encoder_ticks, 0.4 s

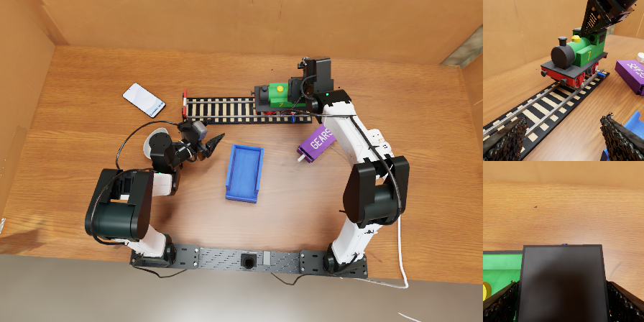R joints 14 113 90 -23 5 6, 529 -144 153, 67 6 -74, 9 -100 -1, 62. L joints -1 101 25 64 44 9, 375 125 137, 68 -72 -14, -73 -69 -1, 56. Camera 28 31 901, 31 1 -95, 5 -100 1
2205,3336,3068,1786,2107,2121,62,2036,3194,2333,2775,2554,2148,56

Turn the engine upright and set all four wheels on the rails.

2209,3333,3064,1788,2114,2135,45,2036,3194,2333,2775,2554,2148,56
